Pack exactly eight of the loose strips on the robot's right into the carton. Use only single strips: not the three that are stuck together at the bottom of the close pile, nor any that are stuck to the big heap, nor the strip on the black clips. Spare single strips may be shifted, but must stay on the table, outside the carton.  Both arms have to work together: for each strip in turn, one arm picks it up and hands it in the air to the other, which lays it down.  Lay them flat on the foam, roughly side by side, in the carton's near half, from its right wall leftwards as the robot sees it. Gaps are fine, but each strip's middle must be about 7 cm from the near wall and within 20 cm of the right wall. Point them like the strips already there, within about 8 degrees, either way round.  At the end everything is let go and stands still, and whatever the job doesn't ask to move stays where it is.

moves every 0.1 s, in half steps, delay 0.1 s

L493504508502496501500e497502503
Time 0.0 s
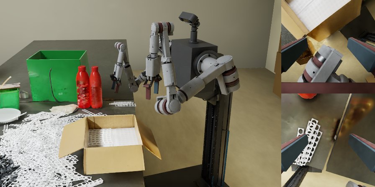C521 R452696781479597489463503593079e487698818 L514637596497600500544501590079e535637574

L469516531504484500500e492508510
L439528556504472500500e485510522
L416542571504462500500e478514530
L398552580505456504500e476518536
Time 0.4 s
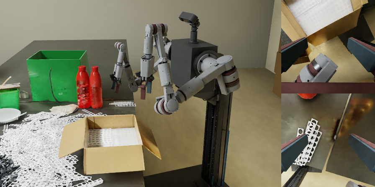C521 R452696781479597489463503593079e487698818 L504641605496600503528499596079e532638577

L391558577501456509500e477520540
L391558569497458509500e477518540
L402554558496466511500e480514537
L425544542496476511500e487514529
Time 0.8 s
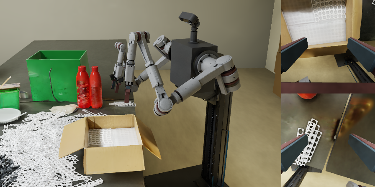C521 R452696781479597489463503593079e487698818 L480651621487599501496498600079e527641585

L457528525495486507500e491510518
L485514507497494503500e497504508
L498506499
L500504500
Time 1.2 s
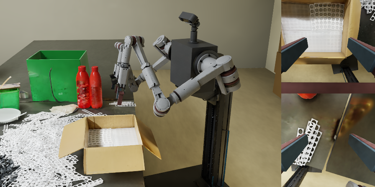C521 R452696781479597489463503593079e487698818 L472656625482598498486500599079e526643589

L500506500
L501506498
L498504499
hold
hold
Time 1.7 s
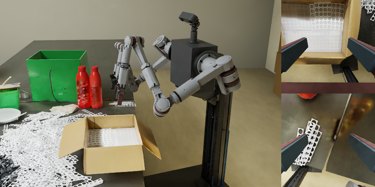C521 R452696781479597489463503593079e486698818 L472656625482598497486500599079e526643589

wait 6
R499500497e499498502
R496500492500502500500e493496506
R494502487499506497500e490492511
R492502482500508496500e485488518
R491504479498510495500e481484523
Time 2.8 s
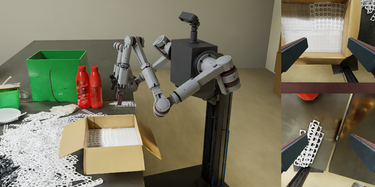C521 R452697779480597488466504594079e485697820 L472656625482598497486500599079e526643589

R493508478498512493500e481482527
R498512478499516491500e479478528
R499512478498518489500e478476530
R502516484499518487500e480476531
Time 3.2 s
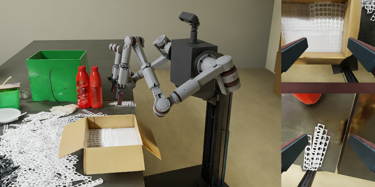C521 R451699774485598488478508597079e481692825 L472656625482598497486500599079e526643589

R505516487501520485500e481476529
R508516490501520485500e481476527
R507516492500520487500e486480527
R506514496500518487500e490484522
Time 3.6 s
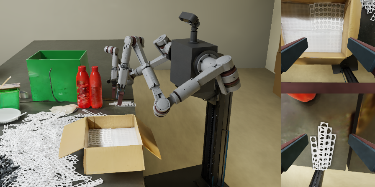C521 R452702770494599489494511599079e477688831 L472656625482598497486500599079e526643589

R504510500502512490500e492486516
R504506500502508494500e495492509
Re499498504
hold
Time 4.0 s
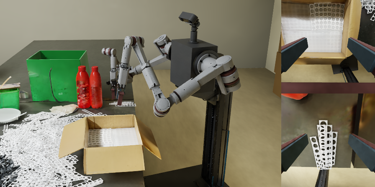C521 R453704770499599490503510599079e476685834 L472656625482598497486500599079e526643589

hold
hold
hold
R501512498500498500460 L500500500500500500460
R499522497500498500460 L500500500500500500460
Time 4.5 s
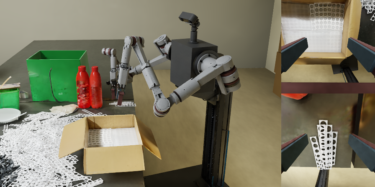C521 R453704770499599490503510599074e476685834 L472656625482598497486500599074e526643589

R501522498500498500464 L500500500500500500467
R502510501500498500481 L500500500500500500486e497510514
R502502501501500498495 Le497510514
hold
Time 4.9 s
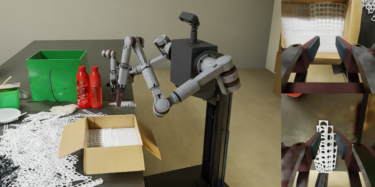C521 R453707769500599490502510599032e477686836 L472656625482598497486500599035e525644590

hold
hold
R500510500
R500518500
R502518501
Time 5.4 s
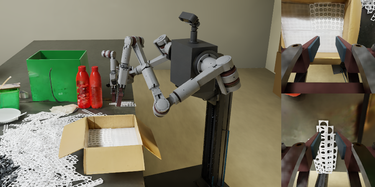C521 R453708769500599490502510599031e478687836 L472656625482598497486500599035e525644590

R500514500 Le496514518
R499506502500500500484 Le496512518
R500500500500500500484 L500502504
R500500500500500500490
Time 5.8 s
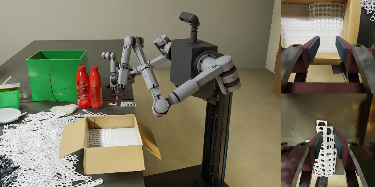C521 R453711769500599490502510599023e479688837 L472656626482598498486500599035e525645592

R500502500500498500495
R500500500500500500495
R500500500500500500495
R500490500500500500507 L501492498
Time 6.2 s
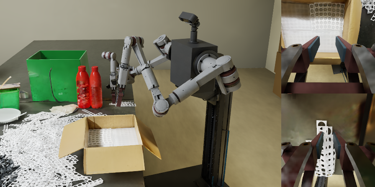C521 R453710769500599490502510599020e479687837 L472656626483598497486500599035e525645592

R500476500 L501484498
R501472498 L500482500
R499472497 L499480502e490496520
R498472499 L499480502e489498524
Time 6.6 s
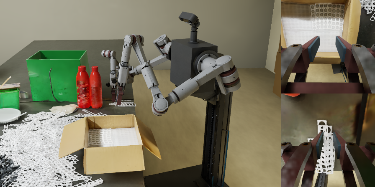C521 R453707770500600490502510599021e477686835 L472654625483598497486500599035e524644593

R498484499 L499490504
R499496497
hold
hold
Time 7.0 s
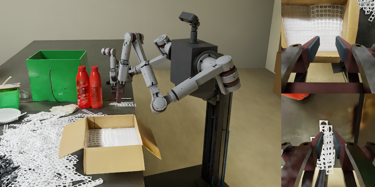C521 R453704769500599490502510599021e475685834 L472652626483598497486500599035e522644596

hold
L498502510501506498500e498498506
L497510537498520495500e492496516
L495520571495538492500e483494534
L496528599493554489500e478492549
L501534620492564488500e475490561
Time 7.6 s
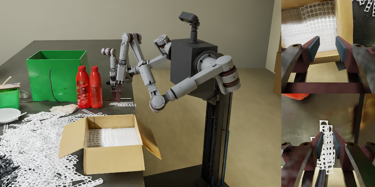C521 R453704769500599490502510599021e475685834 L471655636487599498508503600035e520643601

L508538633490570486500e474486571
L517540638488574485500e476482576
L525540633490574486500e478482577
L530540622490570486500e483484575
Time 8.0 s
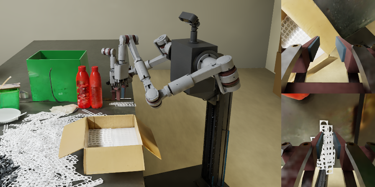C521 R453704769500599490502510599021e475685834 L474664665496600496560506580035e515640616

L531536607492562488500e487484570
L531530588493550489500e491486559
L526524563495538492500e494488545
L515514535497522497500e497492526
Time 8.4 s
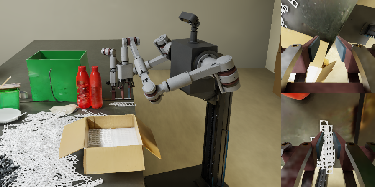C521 R453704769500599490502510599021e475685834 L480671686502600491589502546035e512637629

L504504512498506499500e498496510
hold
hold
hold
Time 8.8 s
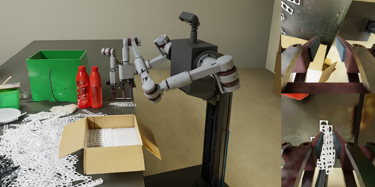C521 R453704769500599490502510599021e475685833 L481672690503599490591502541035e512636632

hold
R501498496e499500497
R499496485498508499500e497502484
R497492469497518497500e494504466
R496488452496524494500e490506445
R498484437495530492500e490504430
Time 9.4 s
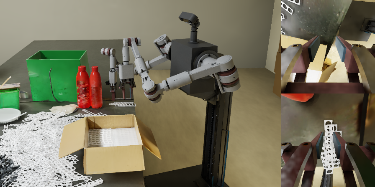C521 R453703765501599488512511599021e474685828 L481672690503599490591502541035e512636632

R502480426495536490500e489502419
R507478417495540490500e493500410
R512474411494542487500e496498401
R519472407497542484500e500494396
